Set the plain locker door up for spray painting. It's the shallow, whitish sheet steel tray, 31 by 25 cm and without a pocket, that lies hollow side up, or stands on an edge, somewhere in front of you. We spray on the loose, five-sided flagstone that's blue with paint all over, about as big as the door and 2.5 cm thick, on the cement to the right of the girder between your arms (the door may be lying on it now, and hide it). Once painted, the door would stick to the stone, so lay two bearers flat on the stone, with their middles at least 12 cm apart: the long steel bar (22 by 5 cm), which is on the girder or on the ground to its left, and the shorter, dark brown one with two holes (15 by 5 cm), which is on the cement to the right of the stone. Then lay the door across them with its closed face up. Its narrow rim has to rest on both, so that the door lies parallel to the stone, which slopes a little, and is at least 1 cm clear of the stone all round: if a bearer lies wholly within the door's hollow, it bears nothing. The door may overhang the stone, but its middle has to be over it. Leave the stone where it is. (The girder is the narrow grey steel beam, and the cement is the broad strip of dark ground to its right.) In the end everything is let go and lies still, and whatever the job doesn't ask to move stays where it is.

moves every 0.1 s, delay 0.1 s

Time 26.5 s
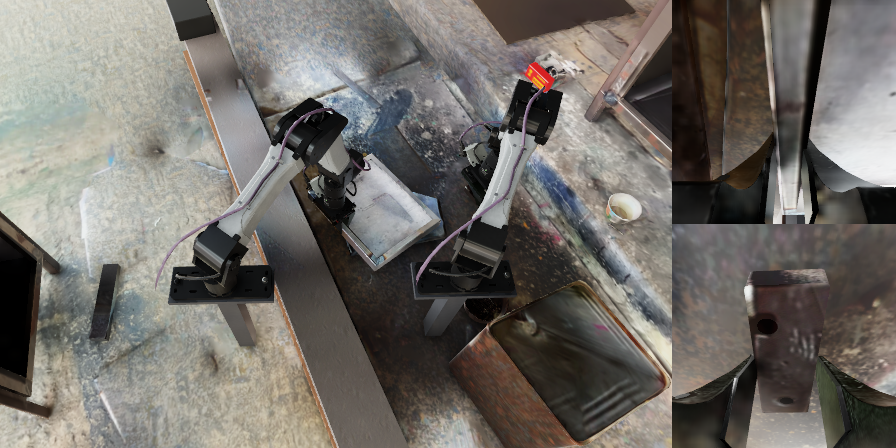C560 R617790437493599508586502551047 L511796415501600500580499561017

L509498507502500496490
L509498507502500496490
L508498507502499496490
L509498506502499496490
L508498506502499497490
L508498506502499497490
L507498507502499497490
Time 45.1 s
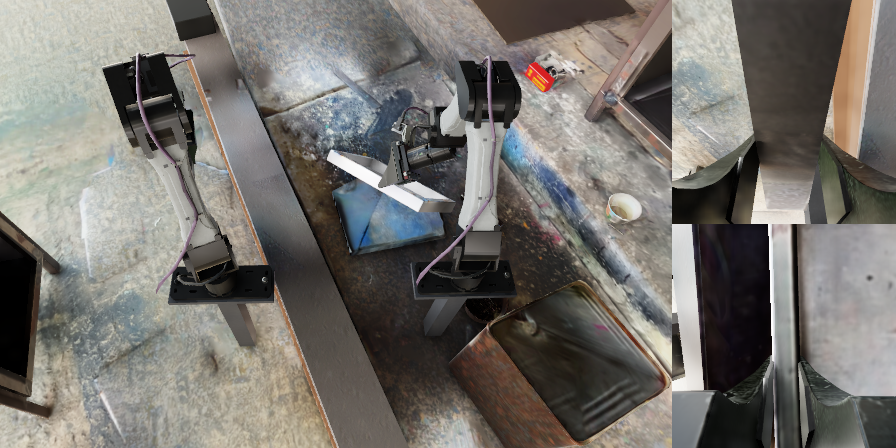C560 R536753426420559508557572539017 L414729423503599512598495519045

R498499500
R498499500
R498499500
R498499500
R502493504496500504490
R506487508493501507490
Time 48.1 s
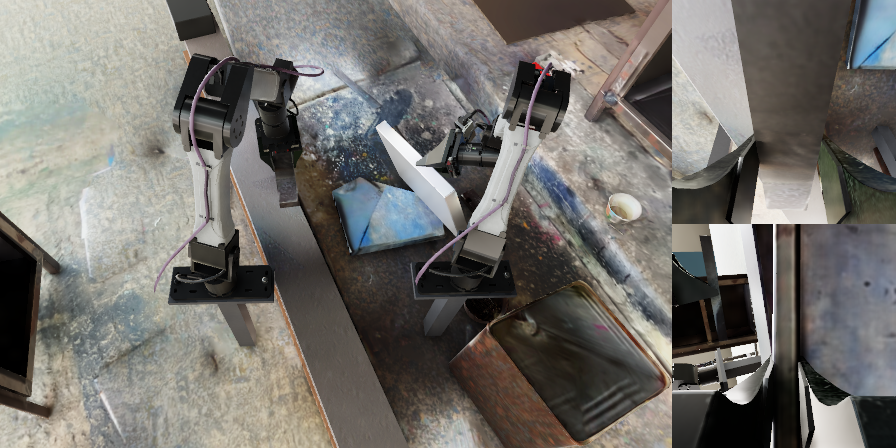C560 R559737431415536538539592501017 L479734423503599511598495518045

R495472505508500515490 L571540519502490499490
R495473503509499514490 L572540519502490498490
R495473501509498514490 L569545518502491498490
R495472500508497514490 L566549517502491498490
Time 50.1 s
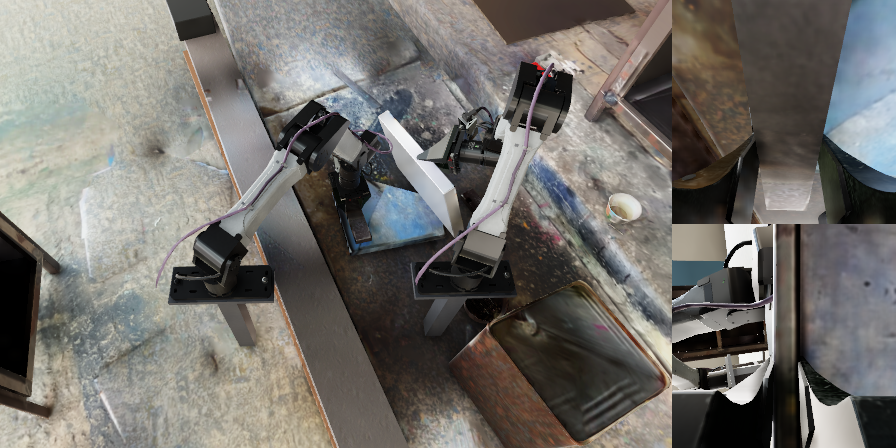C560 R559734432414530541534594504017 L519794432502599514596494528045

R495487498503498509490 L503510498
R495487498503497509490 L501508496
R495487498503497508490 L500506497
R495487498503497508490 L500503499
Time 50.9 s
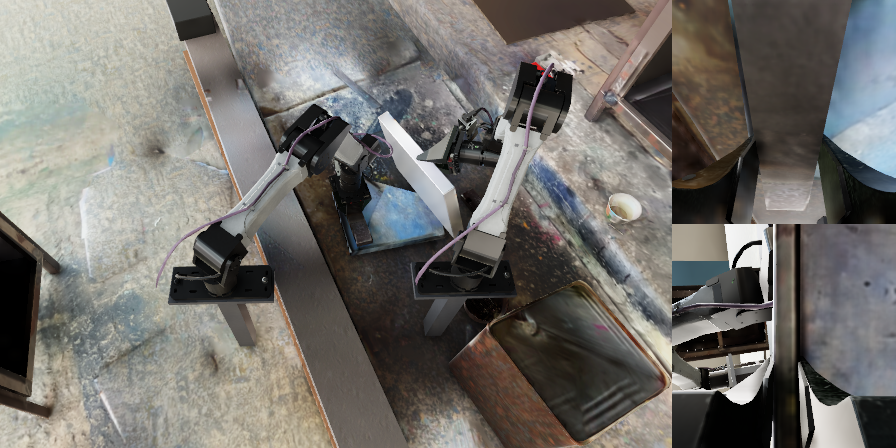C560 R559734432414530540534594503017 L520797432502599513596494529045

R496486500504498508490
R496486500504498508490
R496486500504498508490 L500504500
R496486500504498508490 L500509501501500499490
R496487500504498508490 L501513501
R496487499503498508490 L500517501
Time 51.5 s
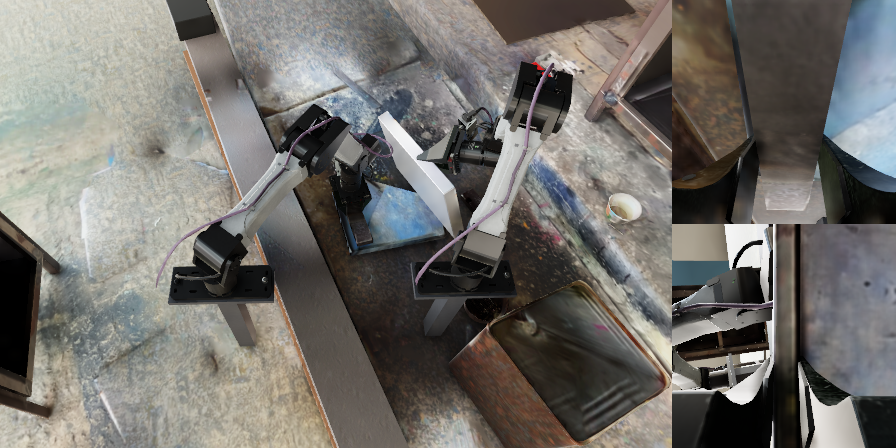C560 R559734432414530540534594503017 L520798432502599514596494529045

R496487499503498508490 L499513499
R495487498503498509490 L498507498
R495487498503498509490 L499501499
R495487498503498509490
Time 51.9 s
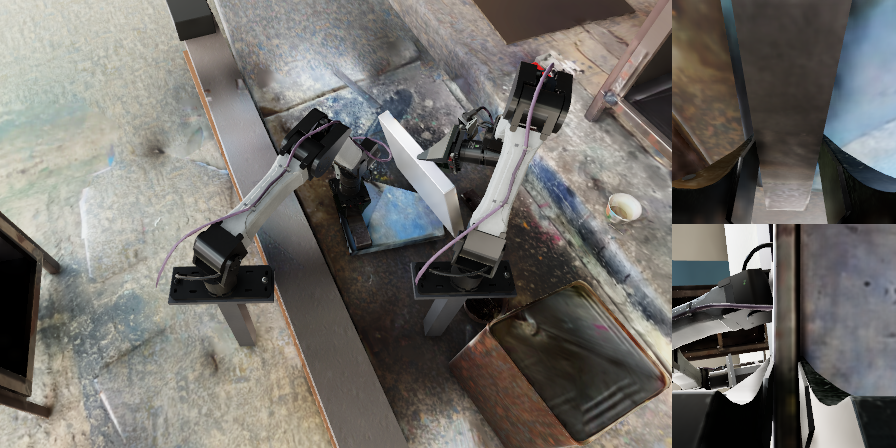C560 R559733432414530540534594504017 L520801432502599514596494529045

R495487498503498509490 L499499499500500500531
R495487498503498509490 L499499499499500500531
R495487498503498509490 L499499499499500500528
R495487498503498509490 L497501497
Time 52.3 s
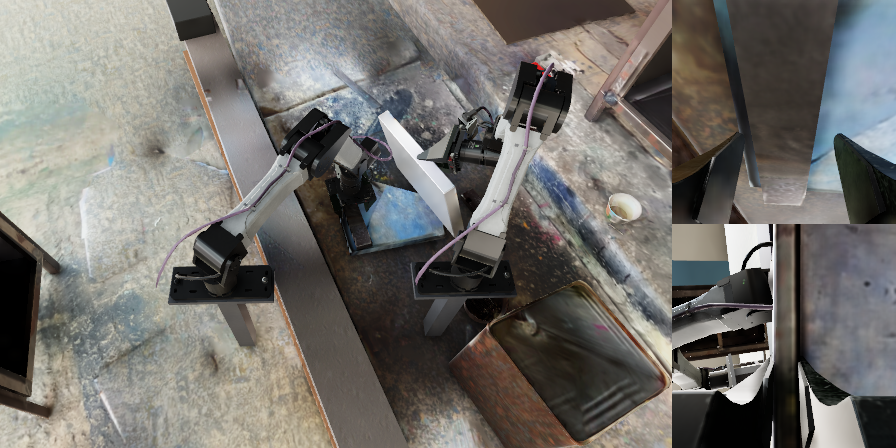C560 R559733432414530540534594504017 L521800434504599515595492529075

R495487498503498508490 L494503494
R495487498503498508490 L493503494
R495487498503498508490 L493503494
R495487498503498508490 L494503494
R495487498503498508490 L495503494
R495487498503498508490 L496502496
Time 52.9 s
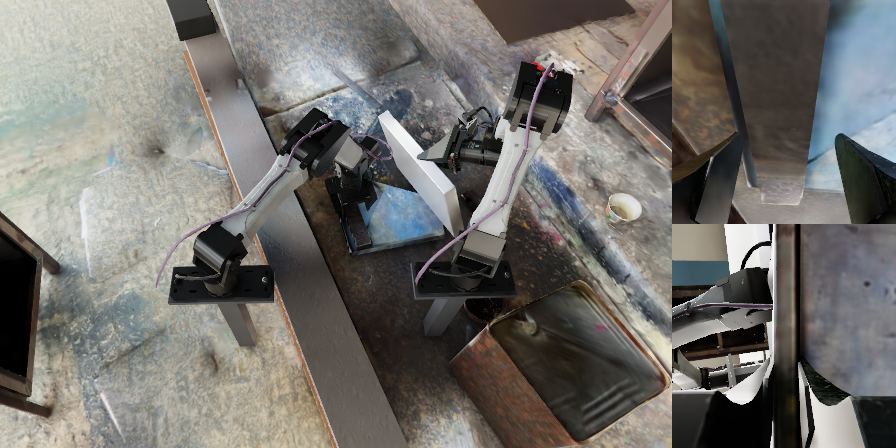C560 R559733432414530540534594504017 L521801433504599515596492529075

R495487498503498508490 L497501497
R495487498503498508490 L497491498
R495487498503498508490 L498481499
R495487498503498508490 L497462500
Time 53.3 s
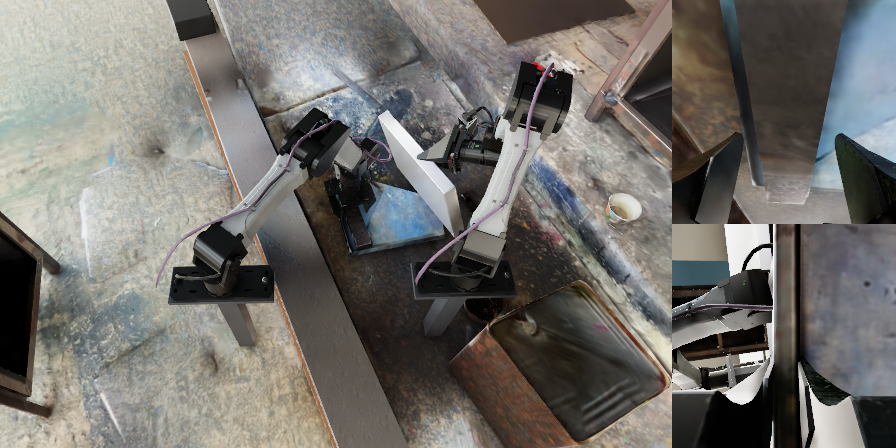C560 R559733432414530540534594504017 L520800431503599513596494529075

R495487498503498509490 L498446503
R496487498503498509490 L495429504
R495487497503498509490 L492421504
R495487497503498509490 L485418503
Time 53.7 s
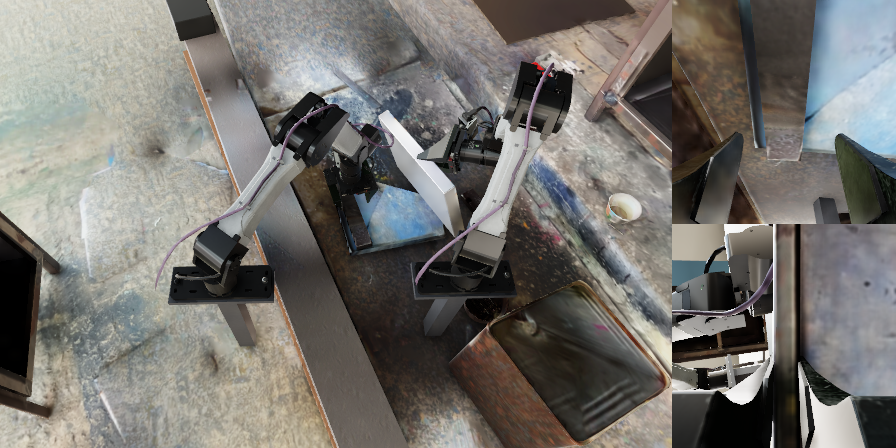C560 R560733433414530541534594504017 L520783432505599515595491528075

R495487497503498509490 L478421501498500503500
R489489493505498507490 L473424498496500504500
R482491489507497505490 L471426495495501505500
R476492485508497504490 L480428493493500500512
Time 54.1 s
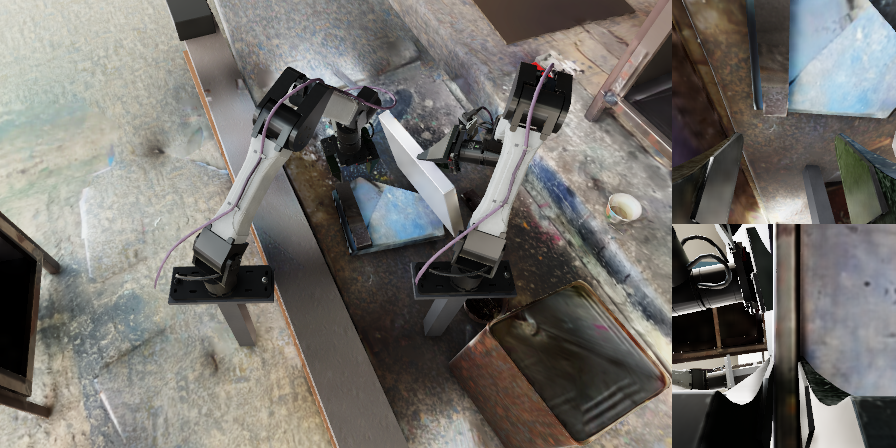C560 R559734432414530541535594505017 L518754436507598519595487529075

R473490485508497502490 L490428493492498496512
R472490488510496501490 L514448495491495486508
R476490493513497498490 L534466498491492478500
R482497500513498497490 L542484497491491476500
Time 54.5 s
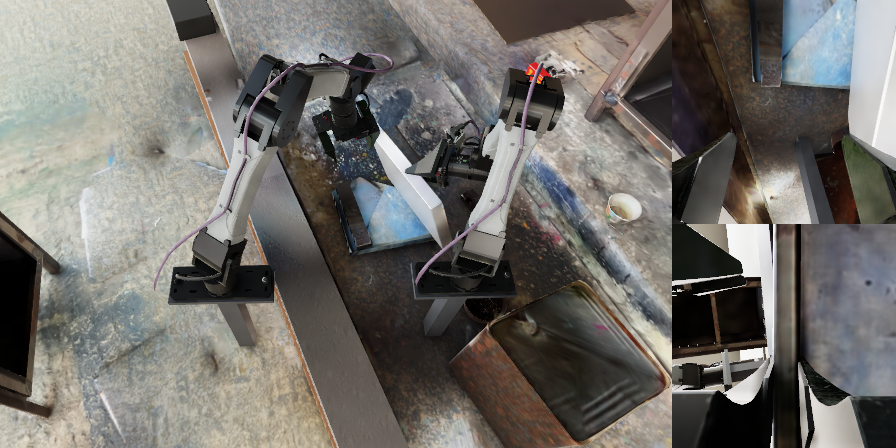C560 R551738424413529540534594506017 L519733436517597515592479533086

R484504500512499497490 L544493499491490476500
R486510502511498497490 L540496504494491479500
R488517501511498497490 L536499506496493482500
R494513502509498498490 L525503506498495488500
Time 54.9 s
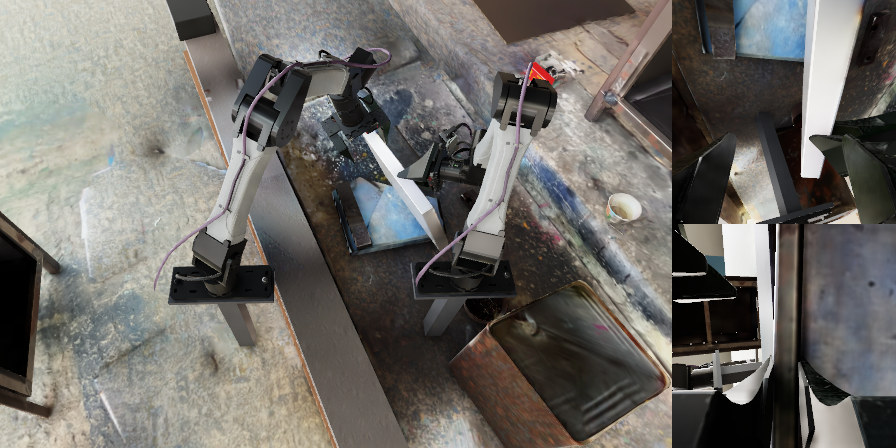C560 R547739423413528540534593509017 L527730434532594510584467542086

R497511503508499497490 L516506505499497492500
R498510505508500495490 L510509504499498496500
R499510506508500495490 L507510502499499497500
R499510506508500494490 L506511502
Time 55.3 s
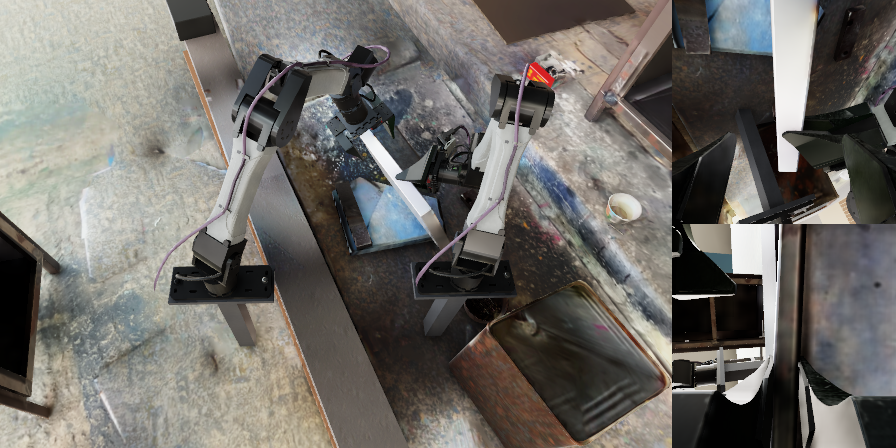C560 R546739422412525540531594510017 L531728436538592511580461545086

R499510505508500494490 L506511501
R499510505508500494490 L504511501
R499510506508500494490 L502512499
R499510506508500494490 L501511498
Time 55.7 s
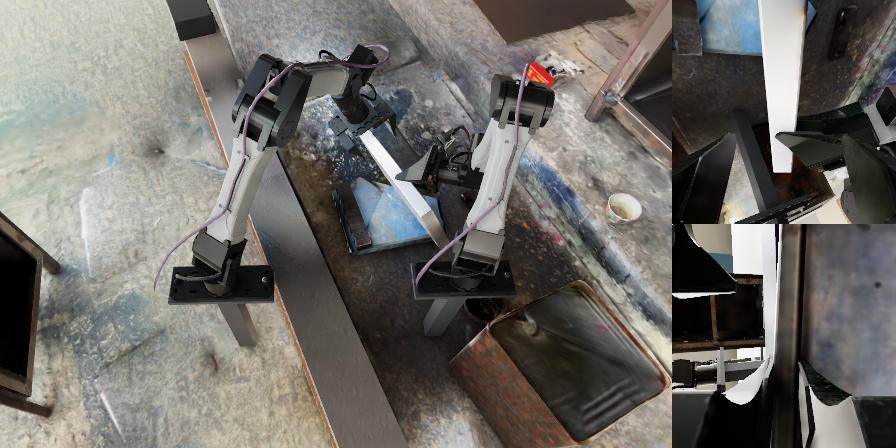C560 R546739422412525540531594510017 L532728436541591512579459546086

R499510506508500494490 L500508498
R499509506508500494490 L500503499
R500509507508500494490
R500509507508500494490
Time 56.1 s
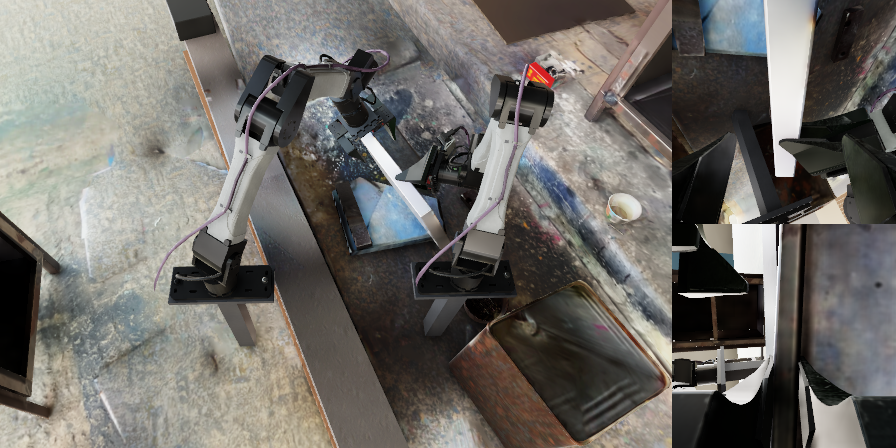C560 R546740421412525540531595510017 L532731436540591511579460546086

R500509507508500494490
R500509507508500494490
R500509507508500494490 L508504496499502498493
R499509507508500494490 L515509493498503496493
R500509507508500494490 L523517488496503495500
R500509507508500494490 L528522485495503494500
R500509507508500494490 L527521488496502494500
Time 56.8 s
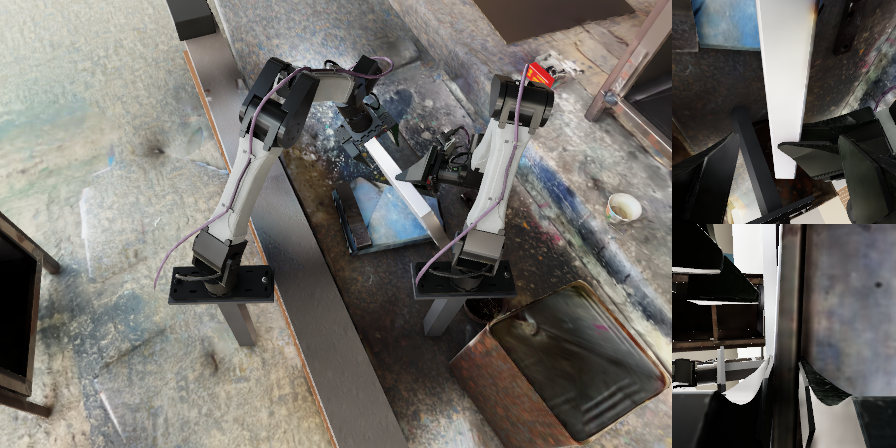C560 R546740421411525539531595510017 L536735433542590507579459545080

R500509507508500494490 L524518493498501495500
R500509507508500494490 L520515499500500496500
R501508508508501493490 L518514503501500497500
R501508508508501493490 L517514506502499498500
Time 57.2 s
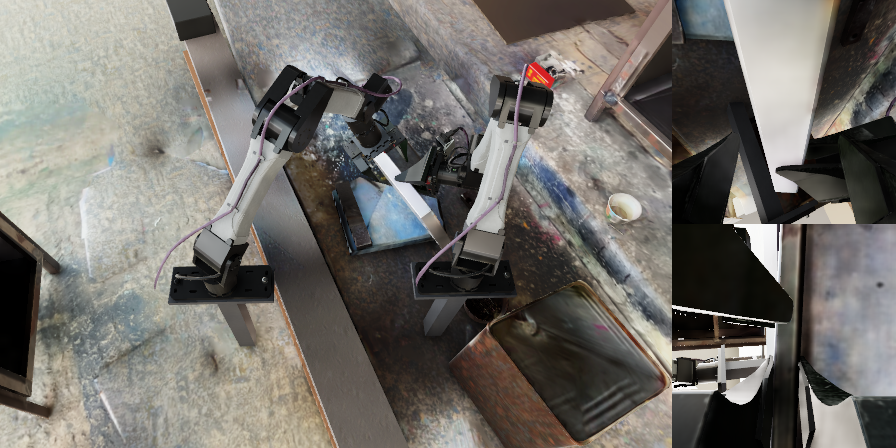C560 R545740421411524539530595510018 L542744428545589502579460545080

R501508509508501493490 L516513509504498499500
R501508509508501493490 L510506508503498499500
R501508509508501493490 L503499508503499500500
R502508509508501493490 L500495510503499500500
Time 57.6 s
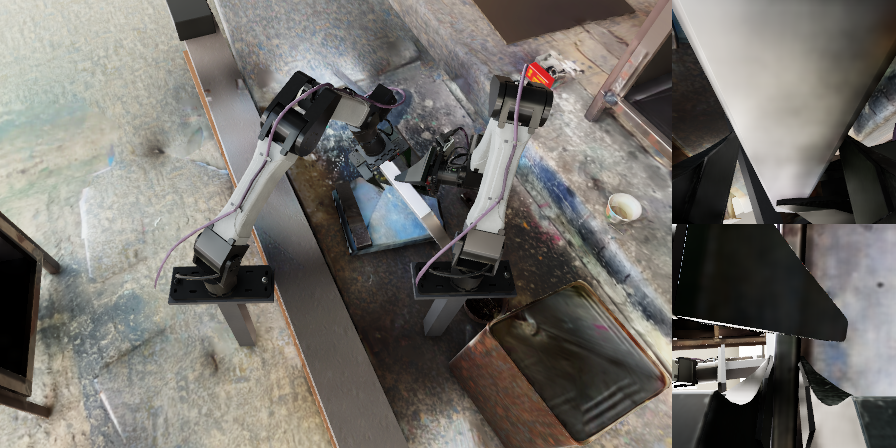C560 R545740421411524539530595510018 L545749427545589501579460546080

R502508509508501493490 L500494510503499500500
R502508509508501493490 L500494510503499500460
R502508509508501493490 L500494510503499500460
R502508509508501493490 L500494510503499500460
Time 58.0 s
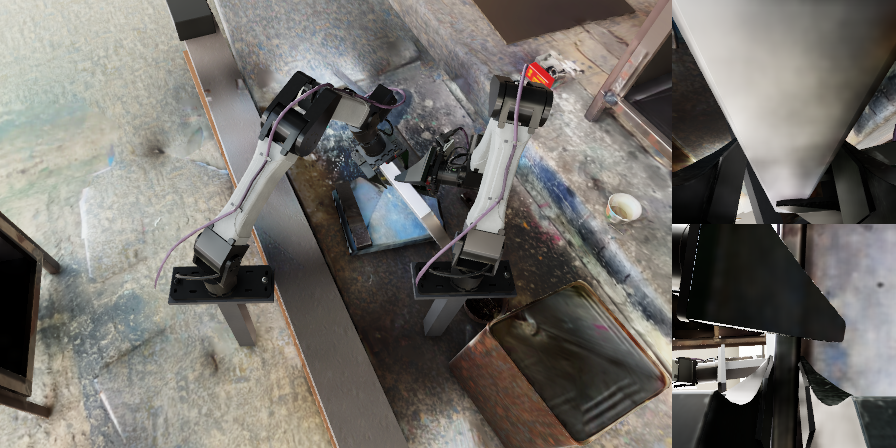C560 R545740421411524539530595510018 L545749427545589501579460546053

R502508509508501493490 L500495510503499500460
R502508509508501493490 L500495509503499500465
R502508509508501493490 L501495508503499500468
R502508509508501493490 L502495507502499500468
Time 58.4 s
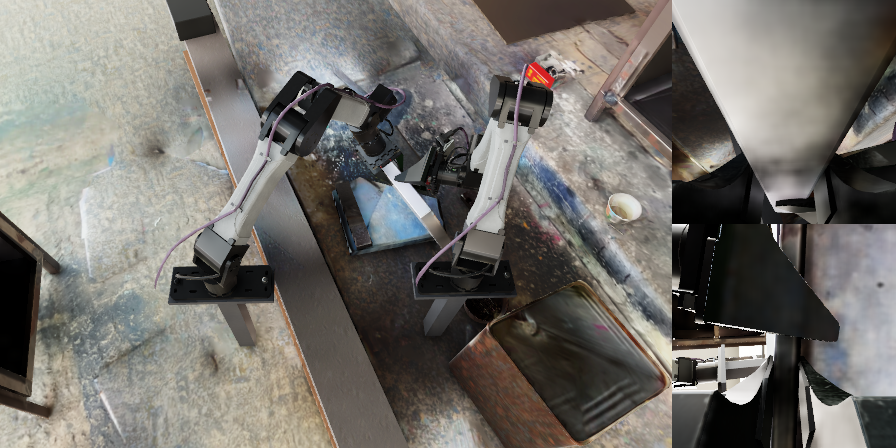C560 R545740421411524539530595510018 L545749427545589501579460546032

R502508509508501493490 L502495506502499500468
R502508509508501493490 L502495506
R502508508508501493490 L502495506
R502508508508501493490 L502495505
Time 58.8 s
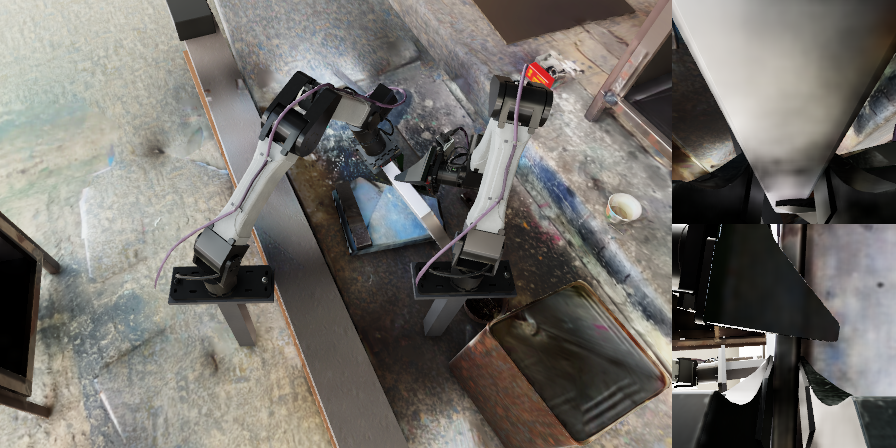C560 R545740421411524539530595510018 L545749427544590501580460546032

R502508508508501493490 L502495505
R502506506506501495490 L503495504
R503503503502502497490 L505493500499501496490
R504503502 L506493499498501496490
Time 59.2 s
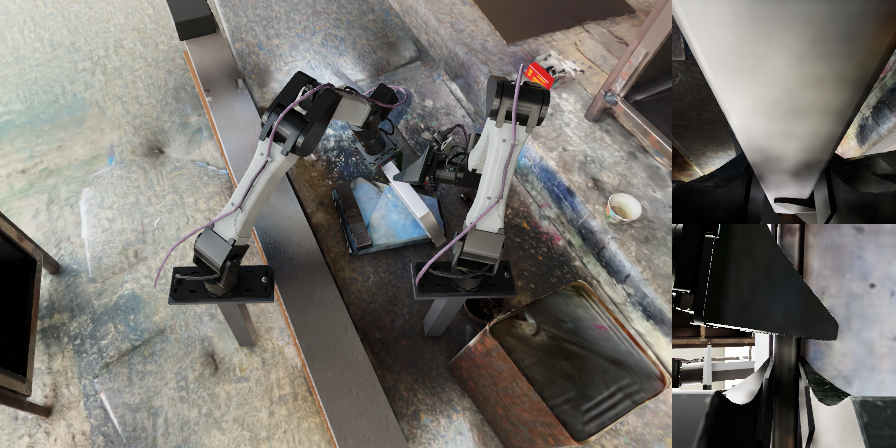C560 R545741423412525540534592517017 L544750429540591505581462545032

R503503501 L506493498498501496490
R503503501 L505494497498501496490
R502502500 L505493497498501496490
R502502500 L505493497498501496490
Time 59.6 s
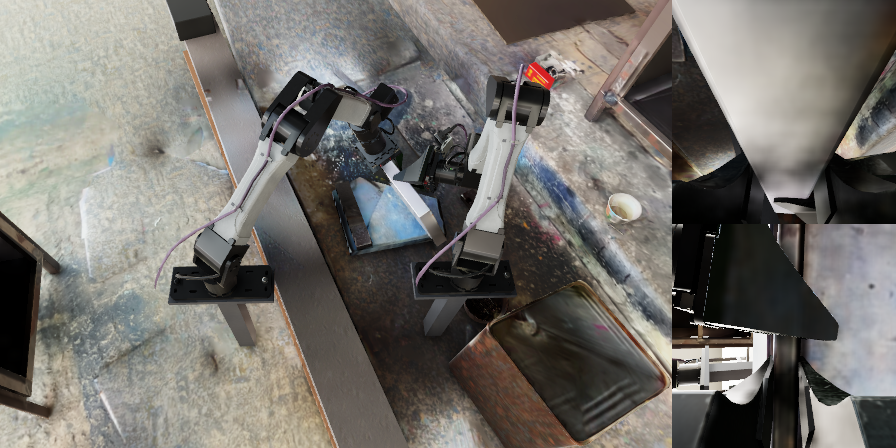C560 R545741423412525540535592518017 L544750429540591505581462545032

R501502500 L505493497498501496490
R501502500 L505494497498501496490
R502502500 L505494497498501496490
R501502500 L505494497498501496490
R501502500 L504494497498501496490
R501502500 L504494498499501497490
R501502500 L504495498499501497490
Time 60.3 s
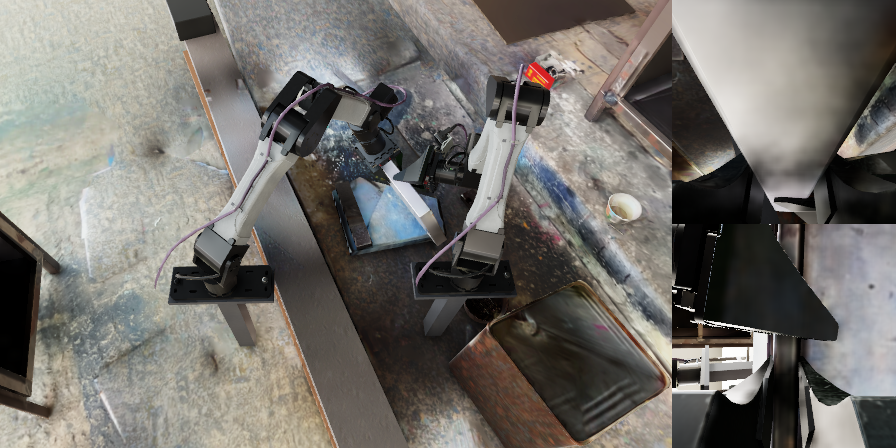C560 R545741423412525540535592518017 L544750429541591504580461545033

R501503500 L504495498
R501503500 L504495498
R501503500 L504495498
R501503500 L504495498
R501503500 L504496498
R501503500 L504496498
R501502500 L504496498
R501502500 L503496498
R501502500 L503496499
R501502500 L503496499
R501502500 L503496499
R501502500 L503496499
R501502500 L503496500
R501502501 L503496500
R501502501 L503496500
R501502501 L503496500
R501502501499501499539 L503496500
R501501500499501500539 L503496500
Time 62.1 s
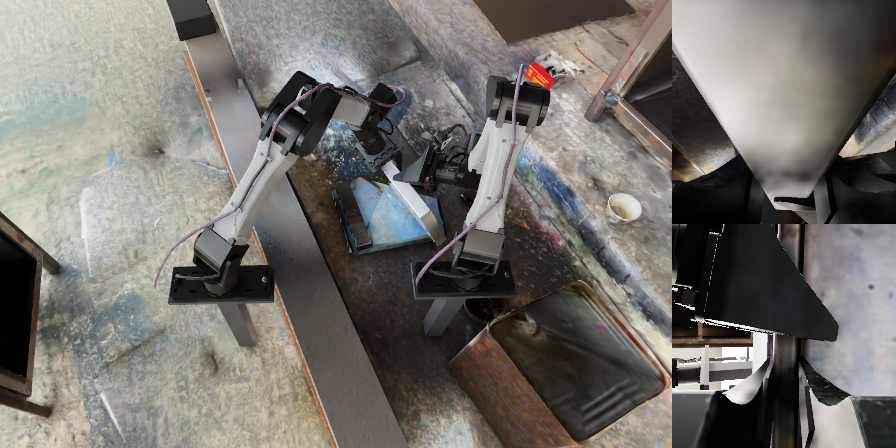C560 R545742423412526541536592518023 L544750429542591503580461546033

R500500500499500500532 L502496500
R497498496499498502500 L501497503
R496497495499497503500 L500498505
R496497495499497503500 L499499505503499501490
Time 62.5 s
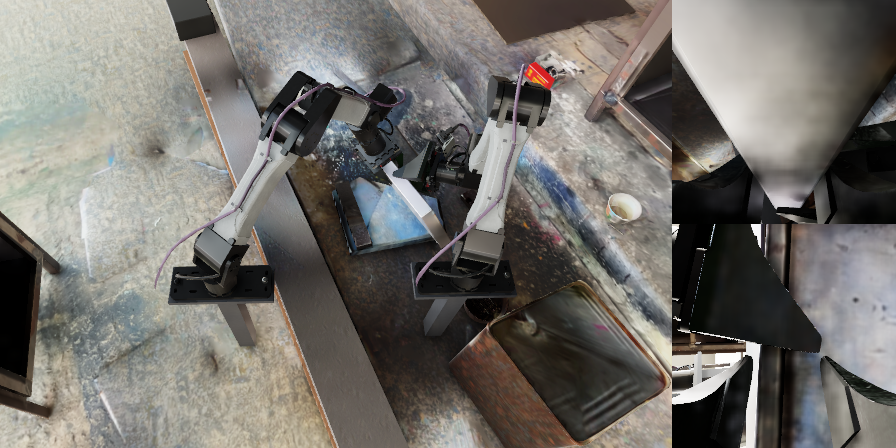C560 R546742424414528543538591517055 L545749428544590500579461546033

R496497495499497503500 L499499505503499501490
R496497495499497503500 L499499505503499501490
R496497496499497503500 L499499505503499501490
R504495498 L500498506503500501490
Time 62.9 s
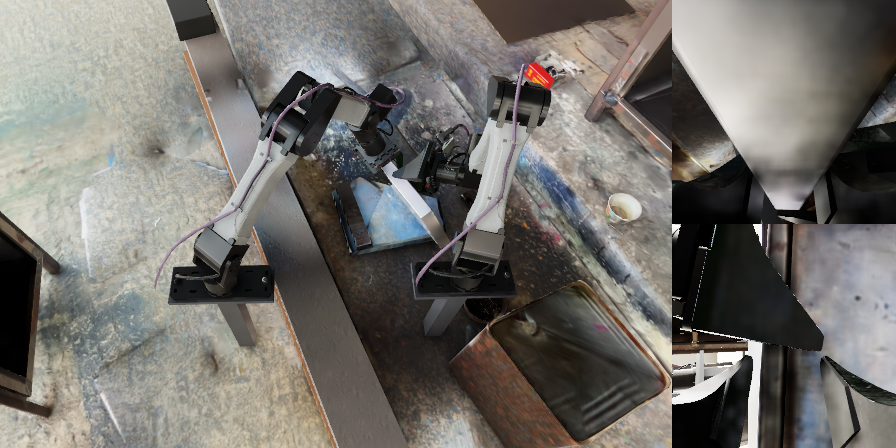C560 R546742423414527542537591517055 L545750427544590501579461547033

R512493500 L500498505
R518491501 L501497504
R522488501 L502496503
R520488499 L502496503
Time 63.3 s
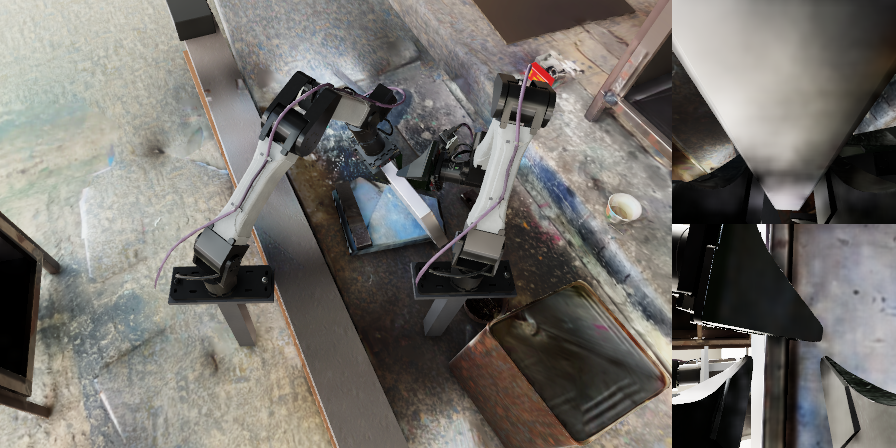C560 R549741424413526541536592517055 L544750428543590502580461547033

R518489496 L502497503
R517490494 L502497504
R517491494 L502497503
R517492495498499499532 L502497503
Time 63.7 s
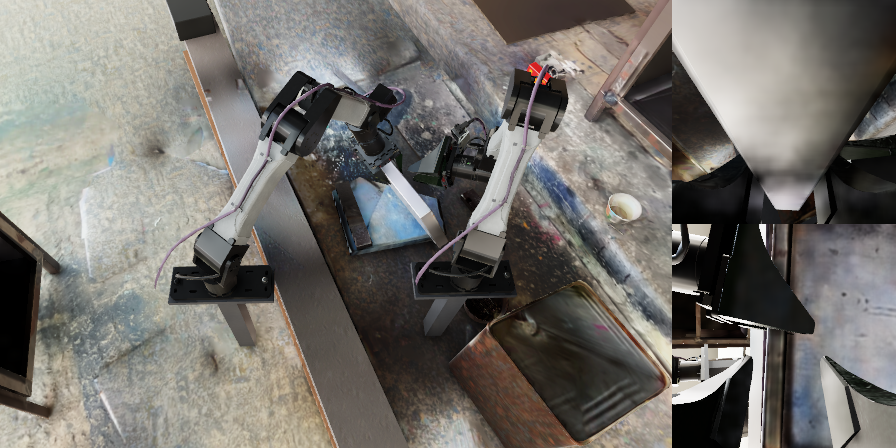C560 R557738426413526541537591519055 L544750428543590502580461547033

R517493495498498498532 L502497503
R518498496497497495519 L502497503
R519504498496496492500 L502497503
R523516498494494485500 L502491503
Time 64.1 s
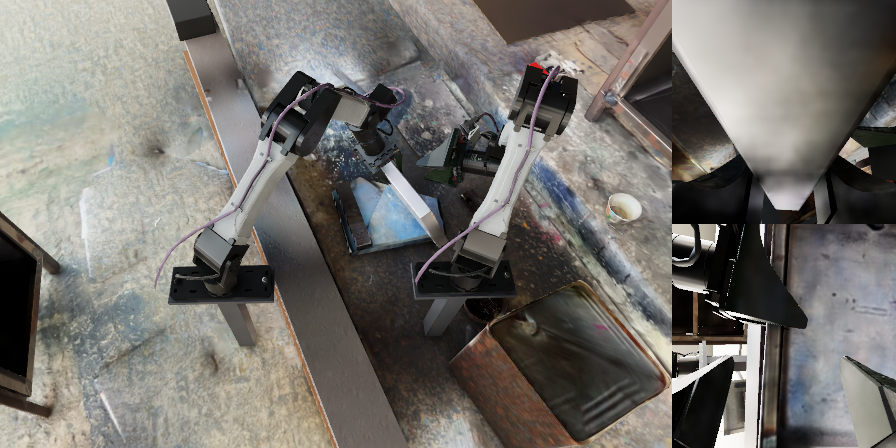C560 R562736428413528541539590522087 L544750428543590502580461546033

R526527497491492480500 L501485503
R533540497488490474500 L501483503501499502490
R539550495485489470500 L501481501501499504490
R545556494483488466500 L501481500501498506490
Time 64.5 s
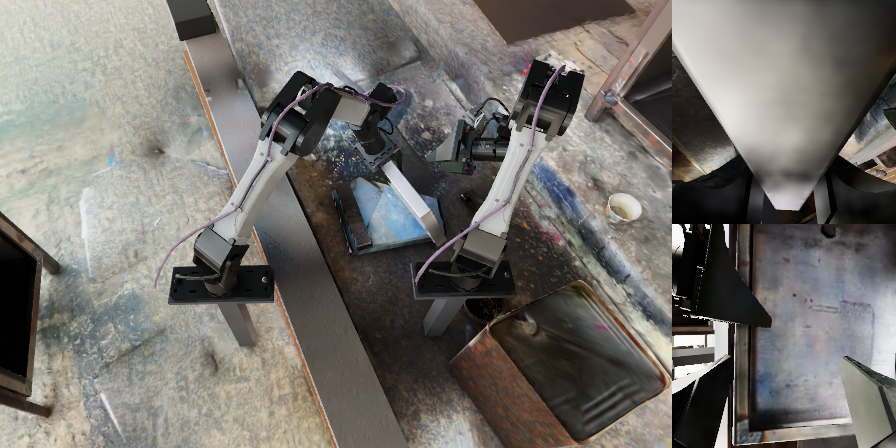C560 R571740434418544536555579527087 L544749429541591503580462546033

R548558493483488463500 L501483500501498507490
R551558493483487462500 L501485498500498508490
R551558493483487461500 L501486495500497508490
R552558494483486460500 L500490494499497507490
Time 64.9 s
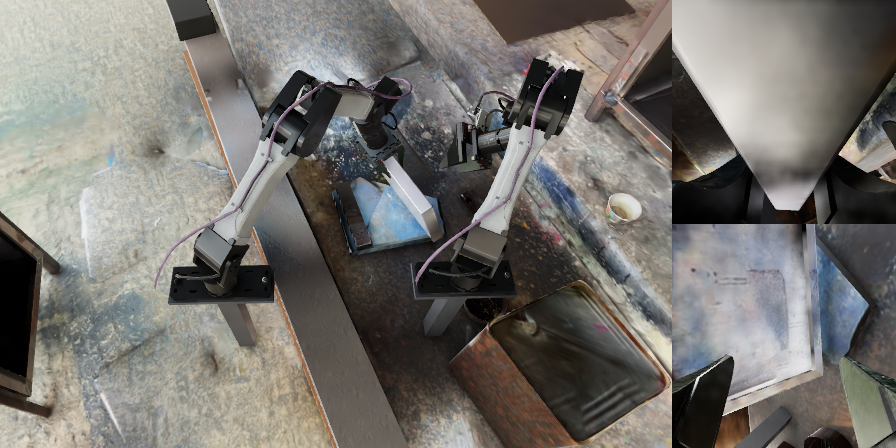C560 R588754440439575525579554530087 L545746431536593506582465545033

R551558494483485459500 L498495493498497506490
R550555494483486460500 L495496494498497505490
R551553494484487461500 L495497495498497504490
R548547493485489464500 L496497497498497504490
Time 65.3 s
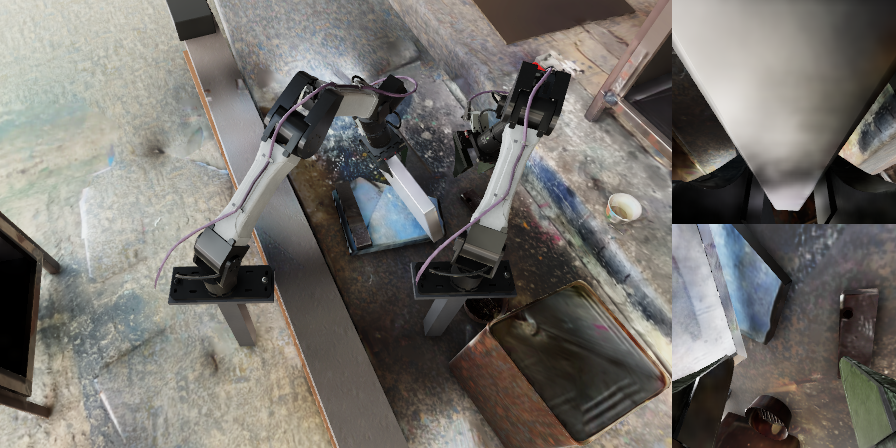C560 R600767445464592514588529537087 L545745430534594505583467545033

R545541493486490467500 L496496497499497503490
R537533493489491472500 L497496498499498503490
R531527493491493477500 L498497498
R522520492492495483500 L499496498
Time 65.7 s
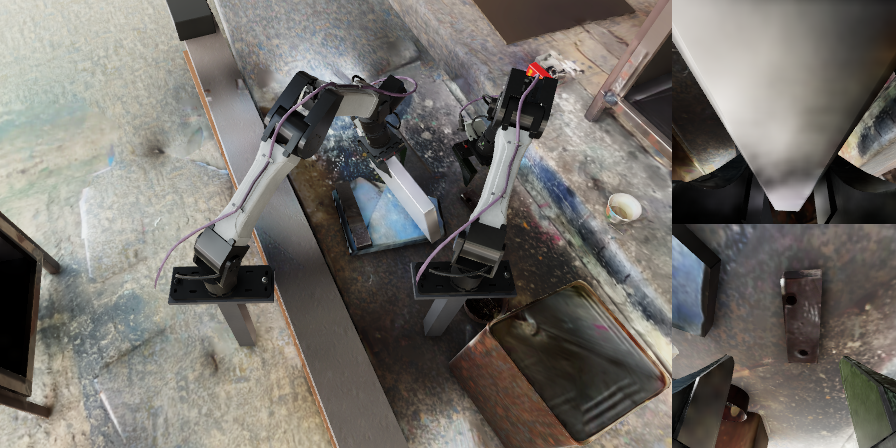C560 R611777446490599504589508544087 L544745430531595505583470548033

R516516492494497488500 L500496499
R510513492495498491500 L501495500
R507513491495499493500 L502495501
R506513491495499493500 L502495502
